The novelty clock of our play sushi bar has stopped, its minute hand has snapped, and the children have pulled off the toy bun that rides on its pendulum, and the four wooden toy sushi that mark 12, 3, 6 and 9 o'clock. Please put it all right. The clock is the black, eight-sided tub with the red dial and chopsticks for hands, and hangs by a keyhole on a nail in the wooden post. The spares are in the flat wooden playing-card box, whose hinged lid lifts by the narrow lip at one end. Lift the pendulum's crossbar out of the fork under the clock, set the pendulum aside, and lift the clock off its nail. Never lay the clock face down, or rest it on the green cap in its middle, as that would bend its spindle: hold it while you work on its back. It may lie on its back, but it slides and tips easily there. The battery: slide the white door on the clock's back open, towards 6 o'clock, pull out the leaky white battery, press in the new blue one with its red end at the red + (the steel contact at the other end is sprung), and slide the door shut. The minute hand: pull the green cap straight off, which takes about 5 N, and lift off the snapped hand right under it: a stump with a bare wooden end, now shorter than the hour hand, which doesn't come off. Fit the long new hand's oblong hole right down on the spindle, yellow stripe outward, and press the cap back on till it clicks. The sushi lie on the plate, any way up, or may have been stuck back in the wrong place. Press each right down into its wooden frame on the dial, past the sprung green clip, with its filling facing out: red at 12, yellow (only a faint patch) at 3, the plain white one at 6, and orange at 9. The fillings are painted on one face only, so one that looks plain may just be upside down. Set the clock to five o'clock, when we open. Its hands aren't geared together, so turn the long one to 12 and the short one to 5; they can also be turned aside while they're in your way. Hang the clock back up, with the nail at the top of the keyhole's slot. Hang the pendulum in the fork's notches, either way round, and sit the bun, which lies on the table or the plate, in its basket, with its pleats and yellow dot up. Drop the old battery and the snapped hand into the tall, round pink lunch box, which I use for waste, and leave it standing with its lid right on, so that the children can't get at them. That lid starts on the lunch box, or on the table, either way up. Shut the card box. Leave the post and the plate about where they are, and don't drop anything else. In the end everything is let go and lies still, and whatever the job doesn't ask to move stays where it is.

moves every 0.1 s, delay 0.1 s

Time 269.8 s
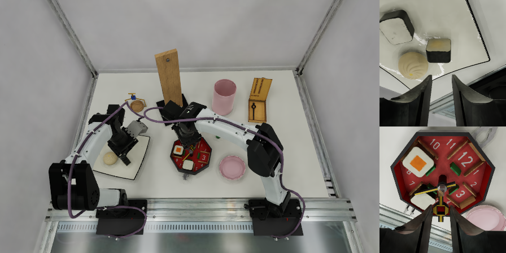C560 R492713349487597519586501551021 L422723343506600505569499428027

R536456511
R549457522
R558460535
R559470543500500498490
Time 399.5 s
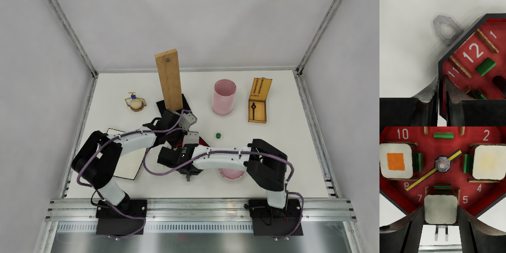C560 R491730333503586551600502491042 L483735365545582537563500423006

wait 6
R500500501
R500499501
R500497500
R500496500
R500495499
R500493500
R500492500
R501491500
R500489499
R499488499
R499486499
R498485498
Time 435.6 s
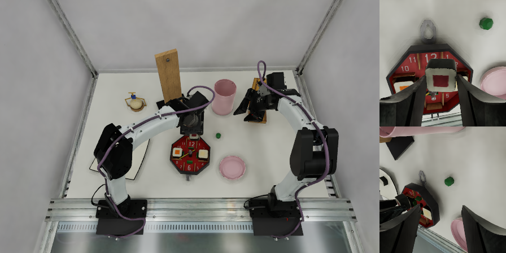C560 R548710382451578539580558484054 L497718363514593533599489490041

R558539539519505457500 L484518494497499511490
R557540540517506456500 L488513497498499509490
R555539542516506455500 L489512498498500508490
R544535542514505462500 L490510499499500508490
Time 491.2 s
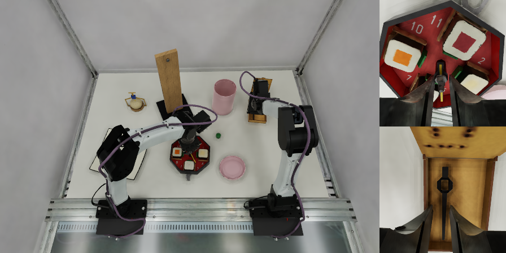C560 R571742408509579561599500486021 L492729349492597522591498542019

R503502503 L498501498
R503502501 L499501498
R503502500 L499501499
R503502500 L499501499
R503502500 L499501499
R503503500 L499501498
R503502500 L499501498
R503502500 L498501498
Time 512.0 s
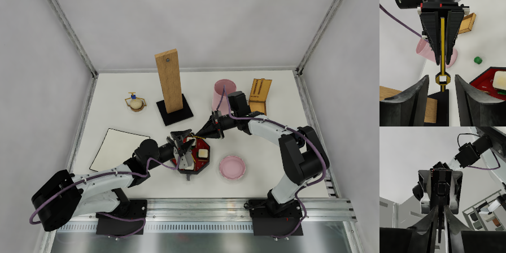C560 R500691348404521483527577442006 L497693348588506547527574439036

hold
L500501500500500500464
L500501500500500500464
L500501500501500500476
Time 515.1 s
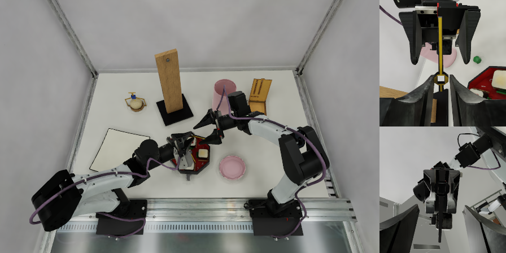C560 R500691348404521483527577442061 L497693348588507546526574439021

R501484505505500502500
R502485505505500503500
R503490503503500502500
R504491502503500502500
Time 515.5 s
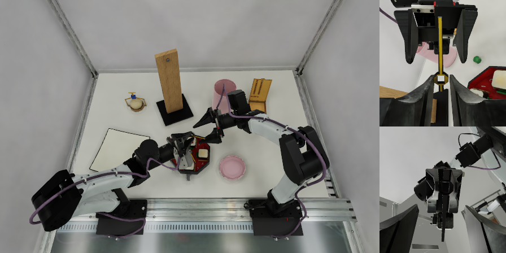C560 R500690349404521482528578443061 L497693348588507546526574439021

R505492502
R506492502502500501500
R512492503
R516492505501500501500
R520489506
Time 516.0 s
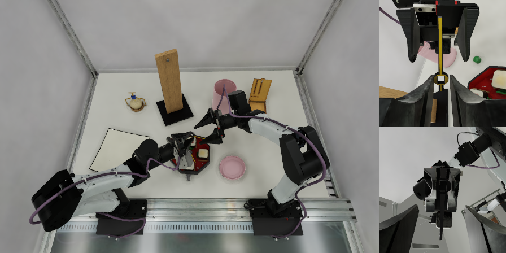C560 R502691348404522482528577442061 L497693348588507546526574439021

R521487506
R521486504502499502500
R521487502
R528488508499504497500
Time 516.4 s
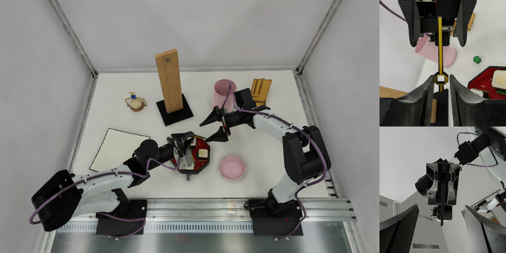C560 R507689350404522483528577443061 L497693348588507546526574439021

R534490513498508493500
R544494529496517486500
R550498540495524480500
R555504552493529474500 L500500500499499499490
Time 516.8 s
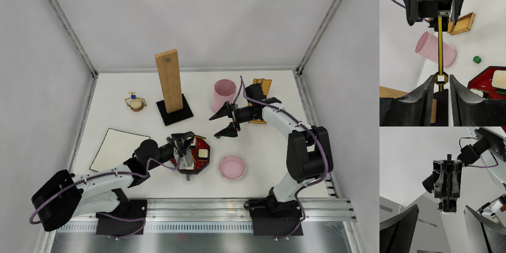C560 R518686358404529495526573437061 L497693348588507546526574439021

R557508558493531471500 L500501501
R558509563492532469500 L499503502493491497490
R559514566490534469500 L498506503488485495490
R561520568487535469500 L497509504481476492490
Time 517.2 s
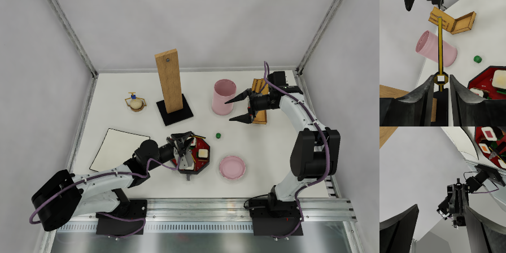C560 R534685376416551521523567429061 L497693347587507550530573438021

R564522568486537469500 L493512507476470491490
R567521568487538469500 L490513511472464490490
R569520568488539469500 L489512514470461489490
R572520566489539468500 L489509515470459488490
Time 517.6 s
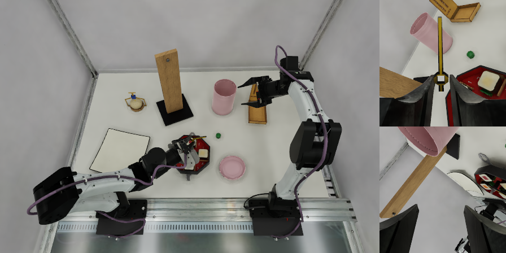C560 R550689396442572538514555418061 L497696346573513567550556434021

R574521564489540468500 L488510514470458488490
R575524560489541468500 L487513511469459489490
R576526554489541468500 L487515509469459490490
R564530541490535474500 L486516506469460491490
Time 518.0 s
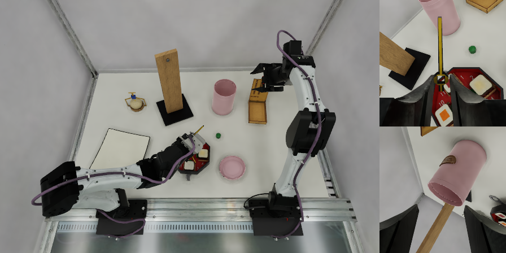C560 R565693414473585546502548412061 L496696349552524582575535443021

R551533528492528479500 L485519503469460492490
R535527511493519485500 L484521500469461493490
R525515504496513489500 L482521498470461494490
R519504503498509492500 L481521497470461494490
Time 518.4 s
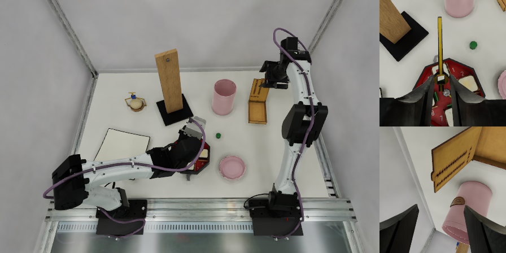C560 R576702422497591542490542410061 L497698351528543586593511465021

R515500503500506494500 L478520497470460495490
R513500502500505495500 L476519497470459495490
R513501502500505495500 L477518495469460495490
R512501502500505495500 L478518491468461495490
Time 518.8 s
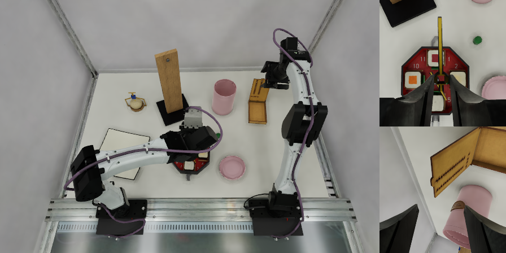C560 R577702422499591542488541410061 L496701353503566575600495501021

R512501502500505495500 L479518489467462495490
R512501502500504495500 L480517487467462495490
R512501502500504495500 L481517486466462495490
R512501502500504495500 L483516485468464495490
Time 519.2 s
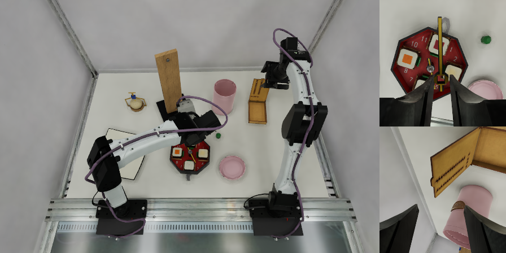C560 R577702422499591542488541410061 L495704353489585552593490536021

R512501502500504495500 L485516484469466496490
R512501502500504495500 L486523484476474499490
R512501502500504495500 L489530484482482501490
R511500502500504495500 L490525486488490503490
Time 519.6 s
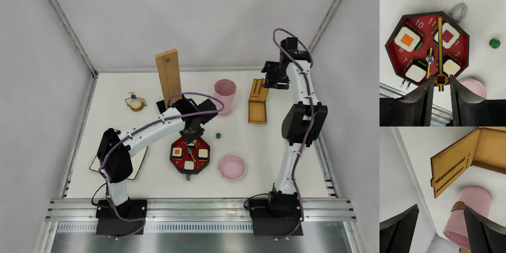C560 R578702422500591542488541410061 L494709353486594532580492559021

R508500502500503497500 L489519488491494504490
R505500502 L491511493494495504490
R503499502 L491508496495496504490
R502499502 L489507496495496505490
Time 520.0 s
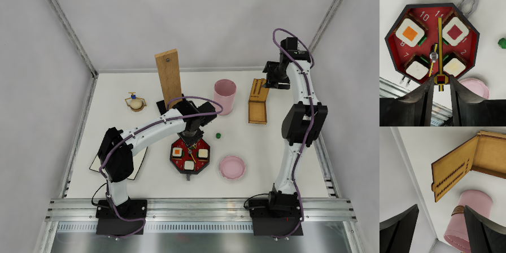C560 R579702422504591541487541410061 L494712350486595526578495563021

R502499502 L488507495495497506490
R502500501 L488507496495497506490
L488508496495497506490
L488507496495497506490
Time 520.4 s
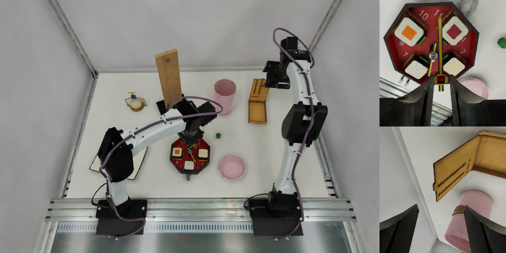C560 R579702423504591542487542410061 L494712350486596526578494563021

L488507496495497506490
L488507496495497506490
L488507496495497506490
L488507496495497506490
L489507496496497505490
L491504496497498504490
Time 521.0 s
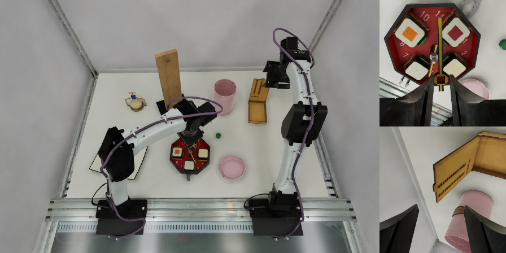C560 R579702423504591541487542410061 L493714350484596524577496564021

L493500496498498503490
L494500496498499502490
L495500496
L495500497
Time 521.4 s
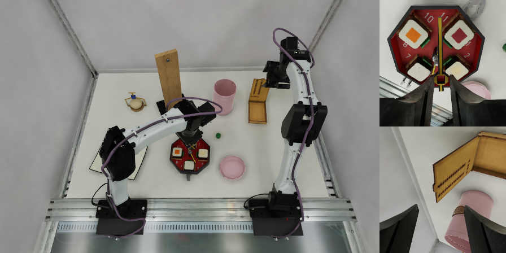C560 R579702423504591541487542410061 L492714350483596523576498565021

L495500497
L495500497
L495500497
L496500497
L496500497
L497500497
L497500498
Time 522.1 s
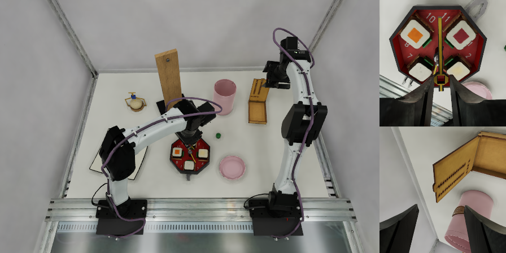C560 R579702423504591541487542410061 L492714350482596522576499565021

L498500498
L498500498
L498500498
L498500498
L498500498
L498499498
L498499499
L499500499
hold
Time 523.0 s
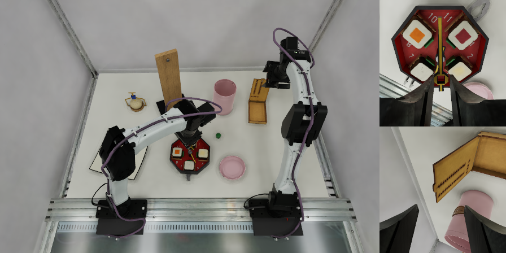C560 R579702423504591541487542410061 L491714350481596522576500565021

hold
L500504500
L500507500
L500510499
L502510501500500499490
L504509503
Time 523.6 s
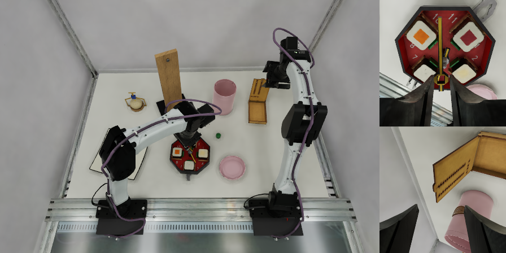C560 R579702423504591541487542410061 L490717348479596520576503565021

L505509505501500497490
L504510505
L504508505
L505505505
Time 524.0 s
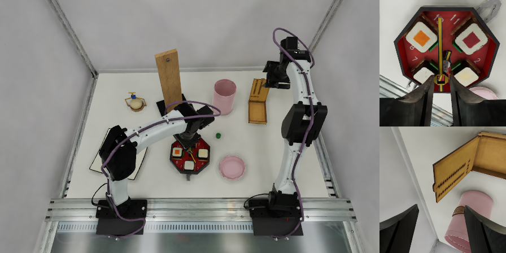C560 R579702423504591541487542410061 L489719348479596519575503566021

L506502505502501498490
L505502504
L504502503
L503502502
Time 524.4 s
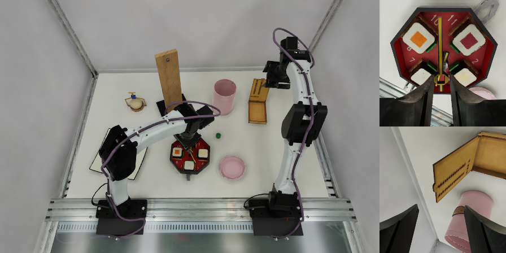C560 R579702423504591541487542410061 L490719349480596520575502566021

L502502502
L502502502
L502502502
L502502501
L502502501
L502502501
L502502501
L502502501
L502502501
hold
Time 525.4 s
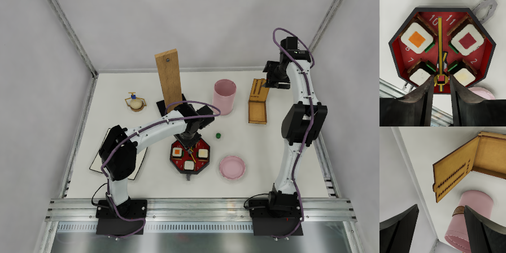C560 R579702423504591541487542410061 L491719349481596521575501566021

hold
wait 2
L500502500
L500505500
L500507500
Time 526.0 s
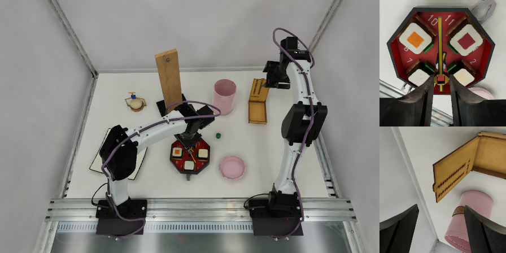C560 R579702423504591541487542410061 L491720350481596521575501566021

L500508500
L501508500
L501508500
L501508501
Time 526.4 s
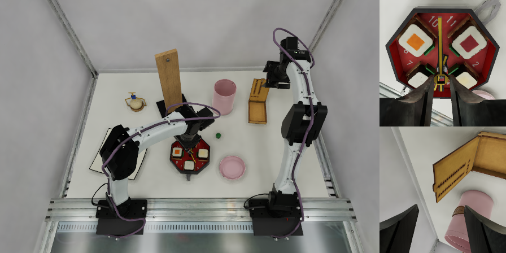C560 R579702423504591541487542410061 L491723349481596520575501566021

L501508501
L501508500
L501508500
L501508500
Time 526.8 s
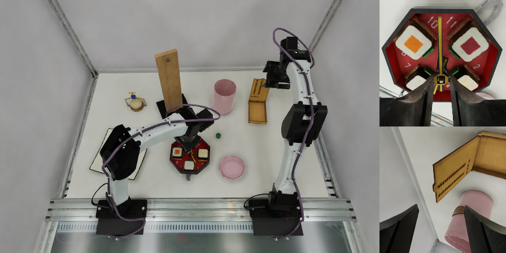C560 R579702423504591541487542410061 L491725349481596520575501566021

L501508500
L500507500
L500505501
hold
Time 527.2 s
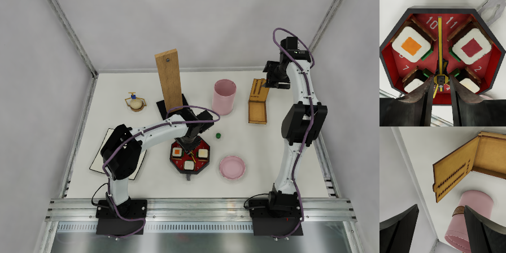C560 R579702423504591541487542410061 L491727349482596520575501566021

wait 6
L498501500
L498501501
L498501500
L498501501
L499501500
L500500500500500500490
hold
hold
hold
hold
L500500500500506500490
L501500501500512500490
L501500501500517500490
L501500500500521500490
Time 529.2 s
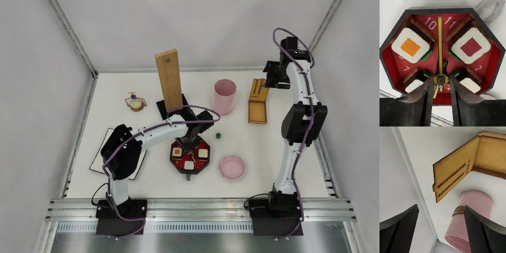C560 R579702423504591541487542410061 L491727349482596521579501562021

L501500500500522500490
L502500500501523500490
L502500500501523500490
L502500500501523499490
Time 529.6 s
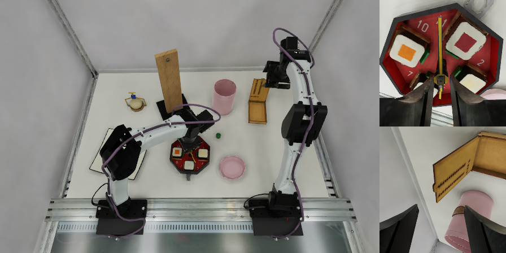C560 R579702423504591541487542410061 L492727349486596524590502543021

L501500500500523499490
L502500500500523499490
L502500499500524499490
L502500499500524499490
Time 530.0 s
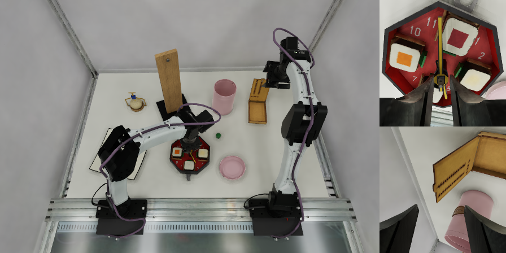C560 R579702423504591541487542410061 L492727349491596526596502526021

L502500499500524499490
L503500499499524499490
L503500499499524499490
L502500498499524499490
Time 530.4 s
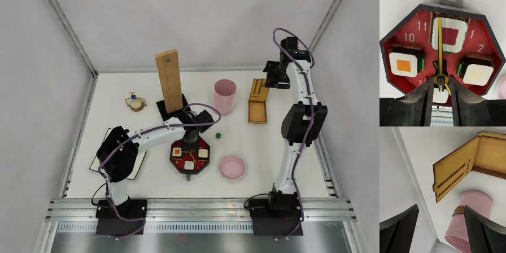C560 R579702423504591541487542410061 L493727349497596527600503503021

L502500498500518498490
L502500498500512498490
L501500498500506498490
L501500498499504499490
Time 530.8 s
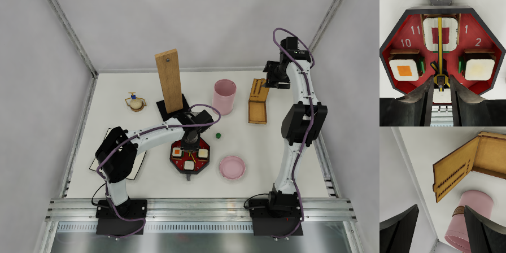C560 R579702423504591541487542410061 L493727349500596527599502489021

hold
hold
hold
hold
